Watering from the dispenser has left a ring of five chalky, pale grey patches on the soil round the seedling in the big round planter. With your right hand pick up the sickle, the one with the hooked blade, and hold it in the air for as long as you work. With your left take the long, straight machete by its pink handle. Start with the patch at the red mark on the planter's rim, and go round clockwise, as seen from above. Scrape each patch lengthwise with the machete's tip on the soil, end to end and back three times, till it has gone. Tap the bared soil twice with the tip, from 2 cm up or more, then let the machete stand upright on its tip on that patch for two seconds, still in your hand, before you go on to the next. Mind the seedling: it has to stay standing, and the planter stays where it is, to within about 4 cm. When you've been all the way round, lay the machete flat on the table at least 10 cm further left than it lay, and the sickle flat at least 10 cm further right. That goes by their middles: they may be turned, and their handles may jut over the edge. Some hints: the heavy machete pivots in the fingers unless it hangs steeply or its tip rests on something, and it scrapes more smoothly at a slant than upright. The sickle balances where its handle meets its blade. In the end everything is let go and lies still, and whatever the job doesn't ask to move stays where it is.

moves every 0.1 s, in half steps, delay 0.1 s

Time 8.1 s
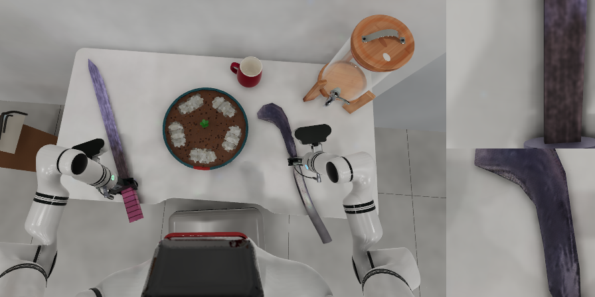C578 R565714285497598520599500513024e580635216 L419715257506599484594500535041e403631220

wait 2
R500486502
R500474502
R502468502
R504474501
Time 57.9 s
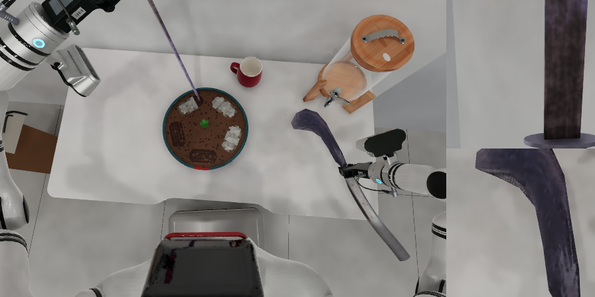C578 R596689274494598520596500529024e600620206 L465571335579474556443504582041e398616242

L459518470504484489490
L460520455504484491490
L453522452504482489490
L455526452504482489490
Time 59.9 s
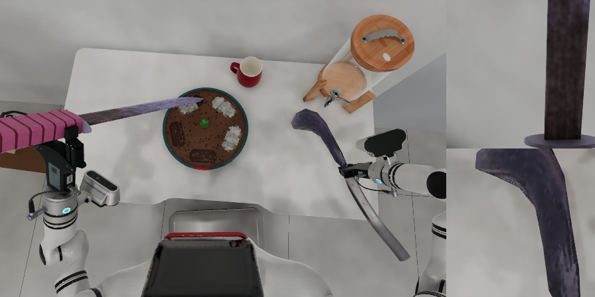C578 R596689274494598520596500529024e600620206 L435594280532434568414511550041e435635180

L466542456507498493490
L457524462505500495490
L444506465e450488488
L438494466e446484487
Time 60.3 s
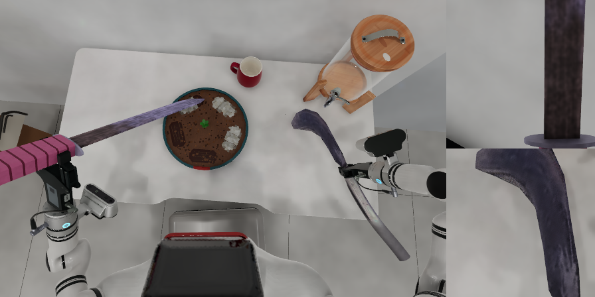C578 R596689274494598520596500529024e600620206 L427601271528431566415513550041e431634179

L435490464
L433490465
L431490463
L431490461e473498510
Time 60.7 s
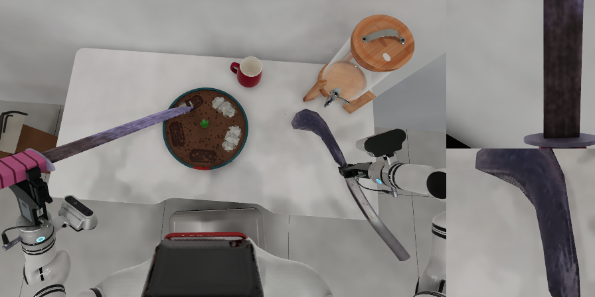C578 R596689274494598520596500529024e600620206 L415602265528431566415514551041e422632178

L435490462e479502515
L491492494
L540492524
L554494536
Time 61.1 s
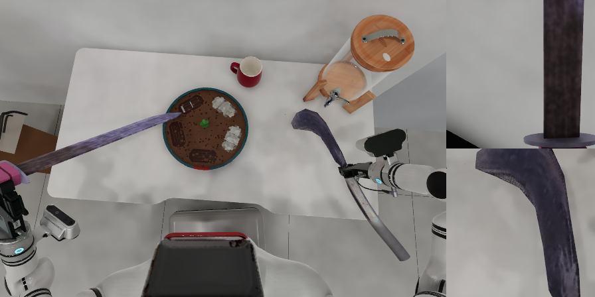C578 R596689274494598520596500529024e600620206 L411600262529430565415512551041e421632179

L552498536
L557498537e547514509
L554498536
L552498536
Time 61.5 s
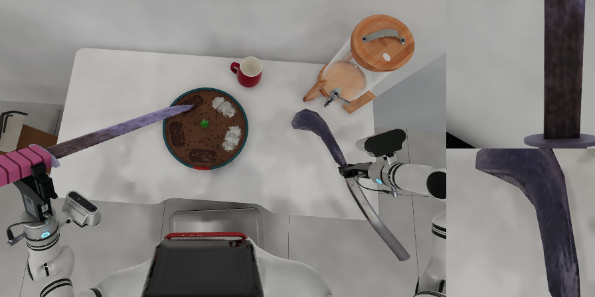C578 R596689274494598520596500529024e600620206 L422600269529430565415512551041e429635180

L555498538
L554498536e512500498
L503498505e476490484
L450498476
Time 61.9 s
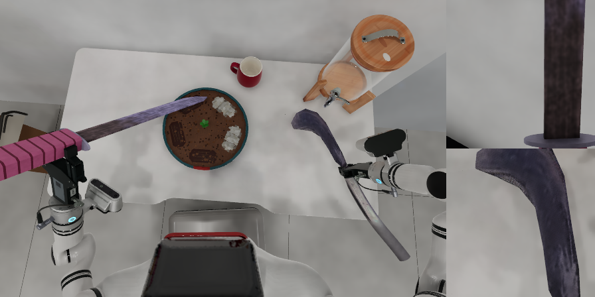C578 R596689274494598520596500529024e600620206 L432601274529430565415513552041e432635181

L432496465
L437494462
L435492460
L437490464
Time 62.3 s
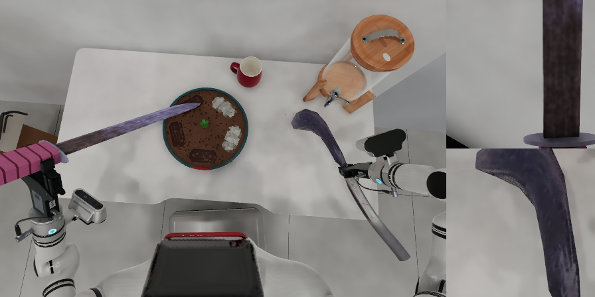C578 R596689274494598520596500529024e600620206 L420601268529431566415514551041e426633179

L437490464
L435492460
L437490462e480500512
L489490494e517514515
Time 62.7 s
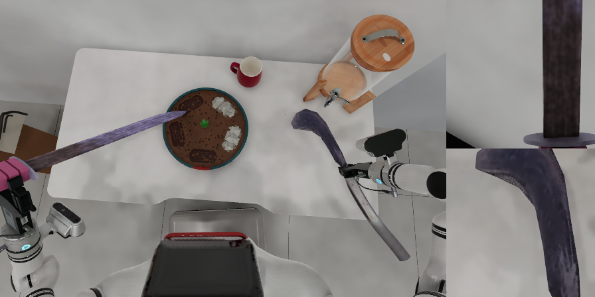C578 R596689274494598520596500529024e600620206 L406601260529431567415514551041e420632178

L542492524
L558496535
L552496534
L554494536
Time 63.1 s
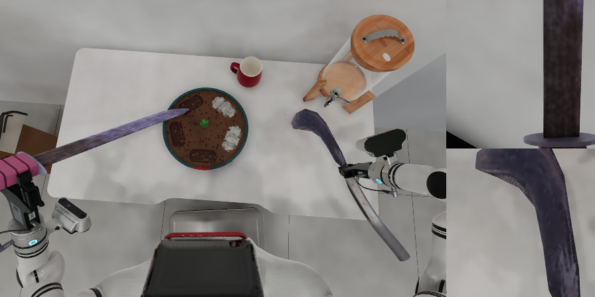C578 R596689274494598520596500529024e600620206 L415601265529430566415513551041e425634180

L552496534
L552496534
L555496538
L554496536e509500496
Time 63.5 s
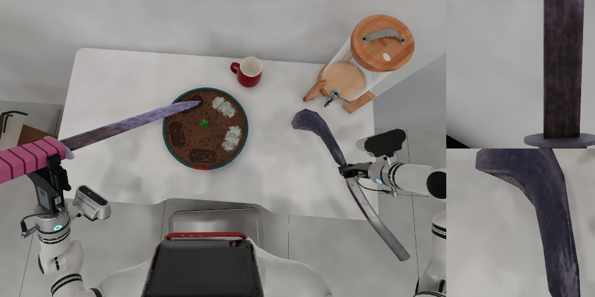C578 R596689274494598520596500529024e600620206 L428601273529430566415512551041e432635181

L503496504e472490483
L450496474
L431496463
L437494464
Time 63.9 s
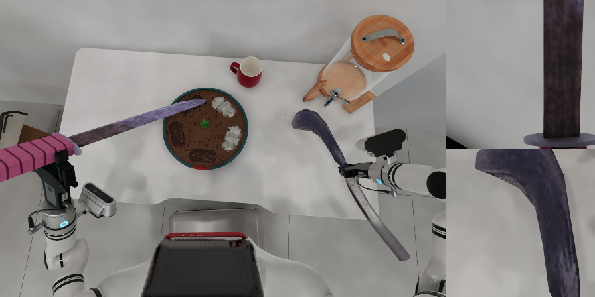C578 R596689274494598520596500529024e600620206 L425601271529431566415513551041e428634179

L435494462
L437492464
L437490462
L435490460
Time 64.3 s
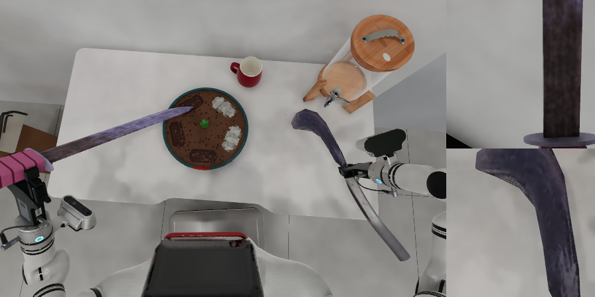C578 R596689274494598520596500529024e600620206 L413602264529431566415514551041e422632178

L437490464e478502513
L489490494e518514517
L540492524
L556496535
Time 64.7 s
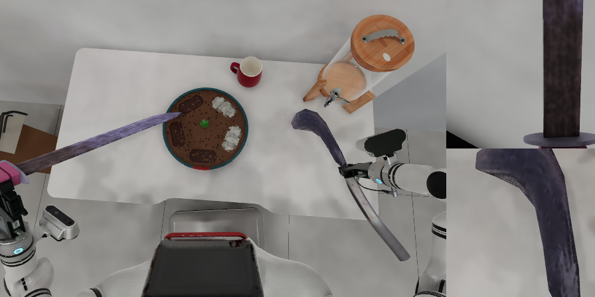C578 R596689274494598520596500529024e600620206 L409601261529431566415513550041e421632179

L552496534
L554494536
L554496534
L552496534
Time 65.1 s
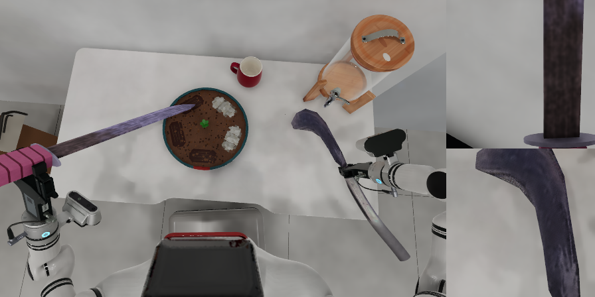C578 R596689274494598520596500529024e600620206 L422601269529430566415512551041e430635181

L555496538e518502498
L552496536e507498496
L522466547491504508490
L496436560485508515490
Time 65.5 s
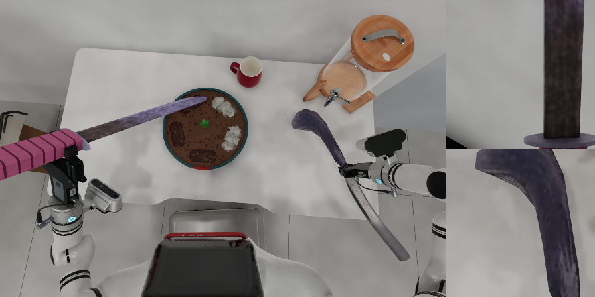C578 R596689274494598520596500529024e600620206 L432599278531432567415513552041e429635181

L493424567482510520490
L500424569482512522490e391474508
L515430572483512524490e387470525
L528434574484512524490
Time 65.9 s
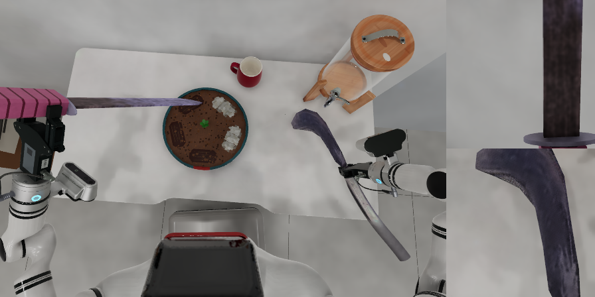C578 R596689274494598520596500529024e600620206 L432587290543446572418511557041e416631182

L540448565490510520490
L542460557493508516490
L540468547494506511490
L542470546495504513490
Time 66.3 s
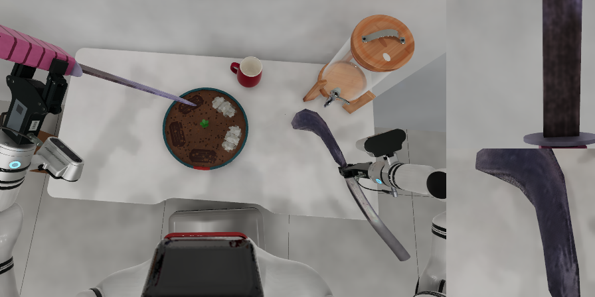C578 R596689274494598520596500529024e600620206 L439579303554458573422507562041e398625191

L547472550493506514490
L546474546495506513490
L546472546495506513490
L551470547495506513490
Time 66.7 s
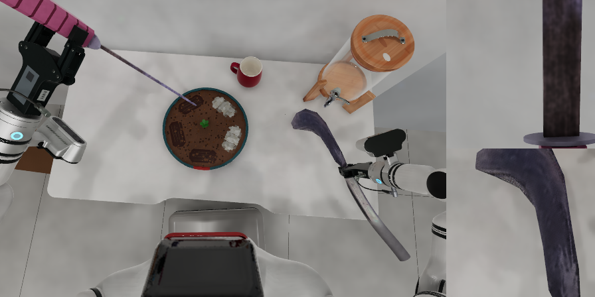C578 R596689274494598520596500529024e600620206 L449574314560469573424506565041e386616204

L548470543497504513490
L547464541496504511490
L546460544496504511490
L545456540498504511490
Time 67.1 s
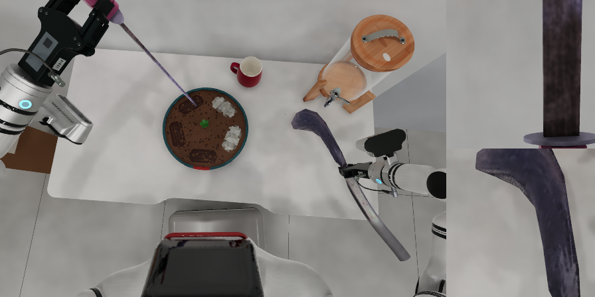C578 R596689274494598520596500529024e600620206 L457571322565477573426504567041e379605216

L545460538498504511490
L540464535498504509490
L534466528500502508490
L525468523501502506490
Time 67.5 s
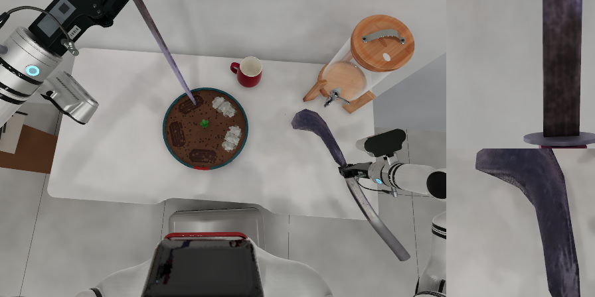C578 R596689274494598520596500529024e600620206 L467567329569486571428502570041e377589228

L520470518501502504490
L516476517
L515480513502500502490
L509480514500498502490
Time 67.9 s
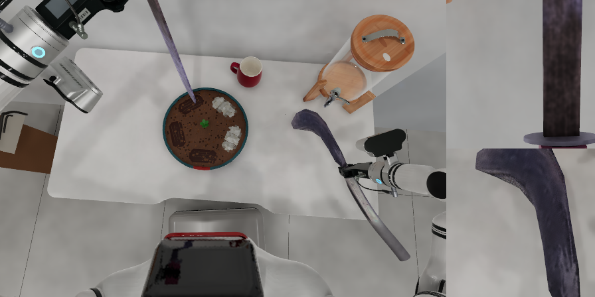C578 R596689274494598520596500529024e600620206 L471566332571489570430501571041e378583234

L509480512
L508478511502500502490
L509480512
L506480509
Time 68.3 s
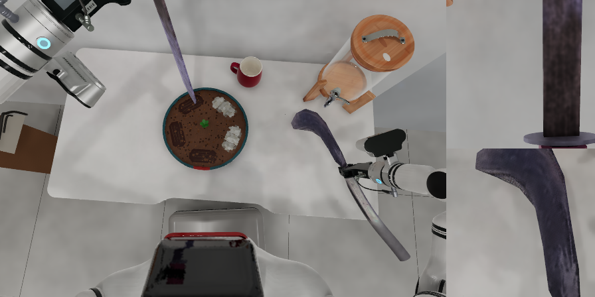C578 R596689274494598520596500529024e600620206 L473565334571491570430501572041e379580236

L503482505
L497482505
L495484505
L497484505
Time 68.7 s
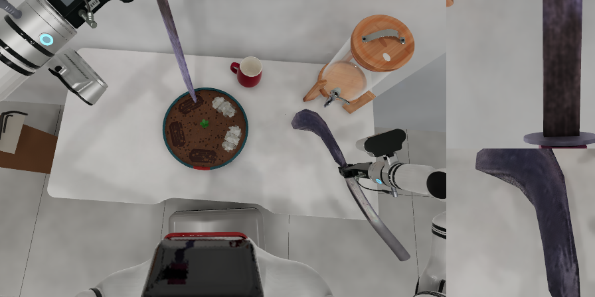C578 R596689274494598520596500529024e600620206 L474565334572491569430500572041e379579237

L497484505
L496486503
L498492500
L498496500
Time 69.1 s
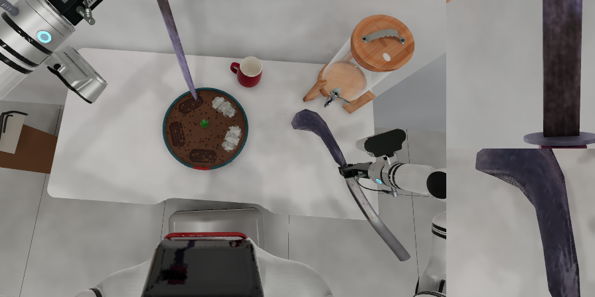C578 R596689274494598520596500529024e600620206 L474564335571490570430500571041e379579237

hold
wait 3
L500524500499500504490
L500548500498500509490
L502552500497500507490
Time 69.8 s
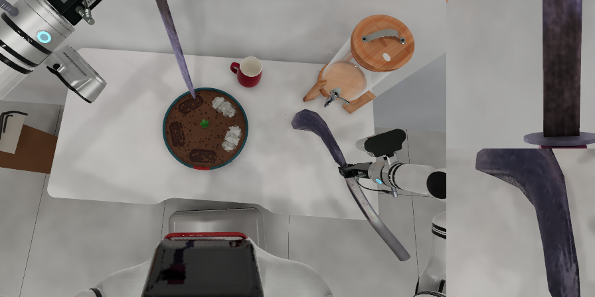C578 R596689274494598520596500529024e600620206 L473565335571491570429499571041e379580237

L504538497
L504520497
L504512497
L504470497
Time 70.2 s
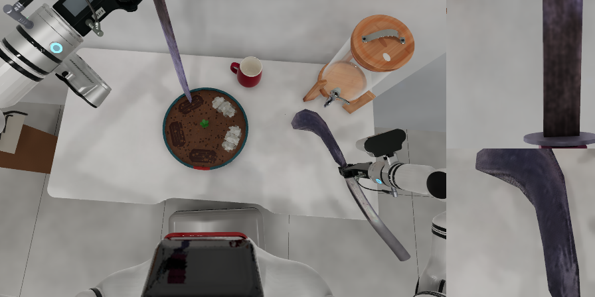C578 R596689274494598520596500529024e600620206 L473570335570492571429498570041e379581237

L504428497
L504468497
L502536500
L500566500
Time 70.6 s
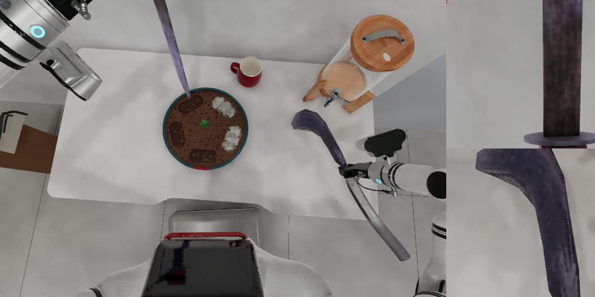C578 R596689274494598520596500529024e600620206 L473566335570493571429497570041e379577237

L504544497
L504520497
L504512497
L502470498
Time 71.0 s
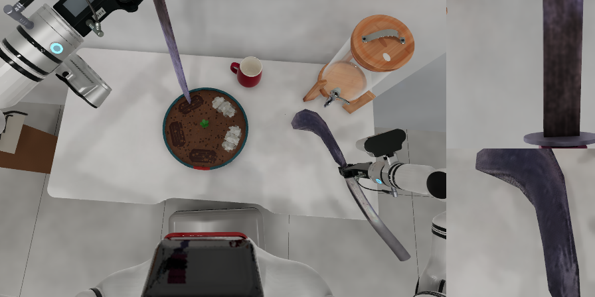C578 R596689274494598520596500529024e600620206 L473570335570492571429498571041e379580237

L504428497
L504454497
L502506500
L500538502
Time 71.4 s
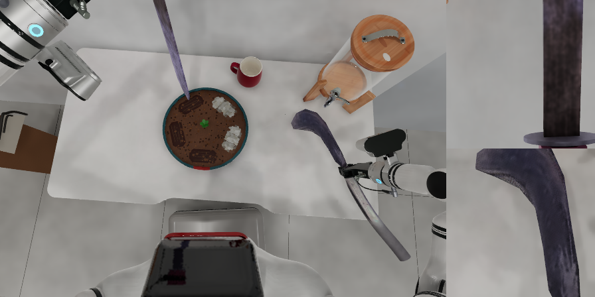C578 R596689274494598520596500529024e600620206 L473564335571493570429497571041e379575237

L502530500
L502524500
L502518498
L502516498
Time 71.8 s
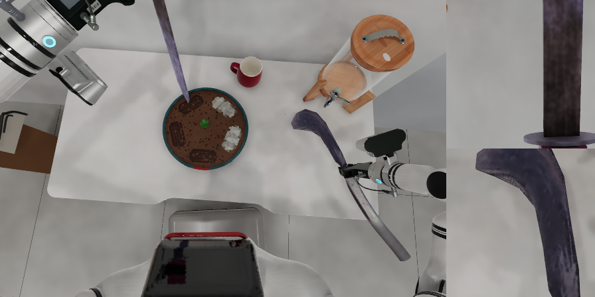C578 R596689274494598520596500529024e600620206 L473568335571493570429498571041e379579237

L502516500
L502518500
L502518500
L502514500
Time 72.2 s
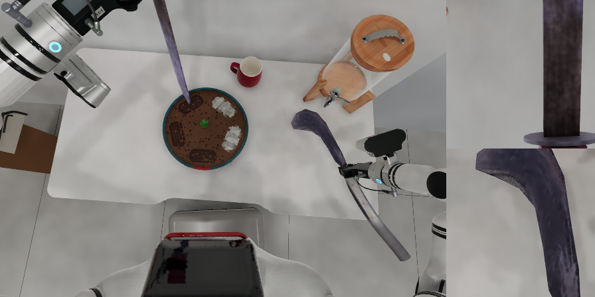C578 R596689274494598520596500529024e600620206 L473570335571493570429498571041e379581237

L502510498
L502508498
L504508497
L504510497
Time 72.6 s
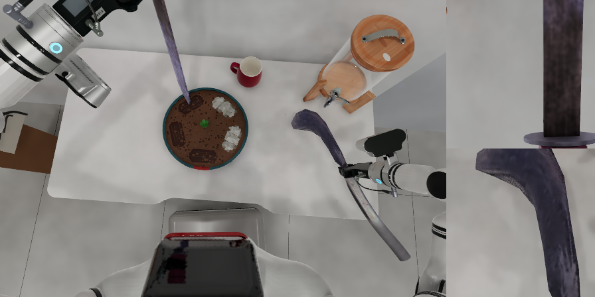C578 R596689274494598520596500529024e600620206 L473570335571492570429498571041e379582237

L504510497
L504508497
L502508498
L502506500
L502506500
L500506500
L500506500
L500506500
L500506500
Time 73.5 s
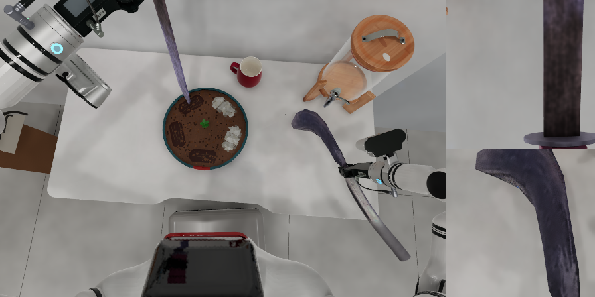C578 R596689274494598520596500529024e600620206 L473570335571492570429498571041e379582237

L500506500
L500506500
L500506500
L500506500
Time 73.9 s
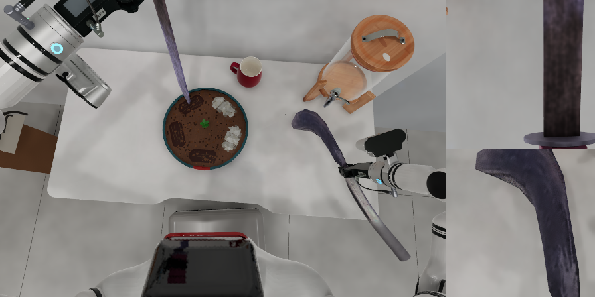C578 R596689274494598520596500529024e600620206 L473570335571492570429498571041e379582237

L500506500
L500506500
L500506500
L500506500
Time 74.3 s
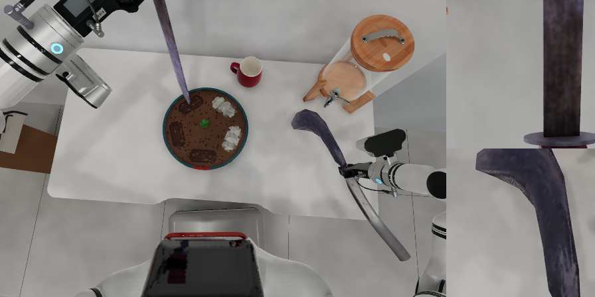C578 R596689274494598520596500529024e600620206 L473570335571492570429498571041e379582237

L500506500
L500506500
L500506500
L500506500
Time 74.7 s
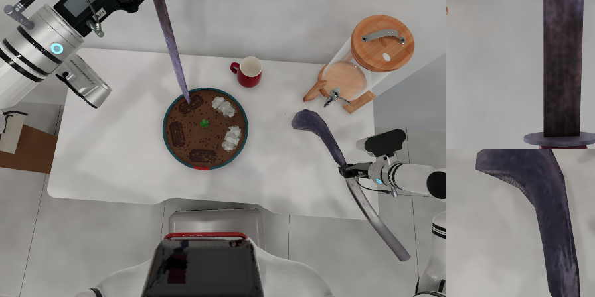C578 R596689274494598520596500529024e600620206 L473570335571492570429498571041e379582237

L500506500
L500506500
L500506500
L500506500
